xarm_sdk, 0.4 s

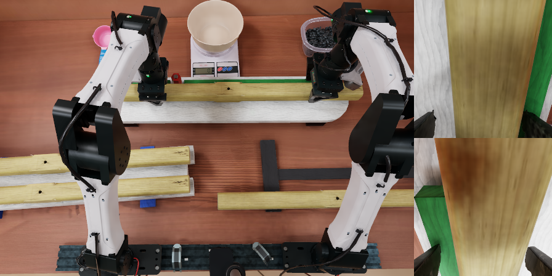R 435 -258 87, -4 17 -98, -100 1 4, 68. L 433 164 90, -3 0 -100, 100 -2 -3, 67. Camera 62 22 783, 32 1 -95, -1 -100 -2
right.set_servo_cartesian([434.7, -257.8, 87.3, 177.6, 9.9, -90.9])
right.set_gripper_position(630)
left.set_servo_cartesian([433.0, 164.5, 89.6, -178.5, -0.1, 88.7])
left.set_gripper_position(624)

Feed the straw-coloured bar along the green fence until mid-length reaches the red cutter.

right.set_servo_cartesian([434.5, -260.3, 90.7, 178.1, 9.9, -91.2])
right.set_gripper_position(633)
left.set_servo_cartesian([433.2, 164.7, 91.2, -178.7, -0.2, 88.7])
left.set_gripper_position(633)
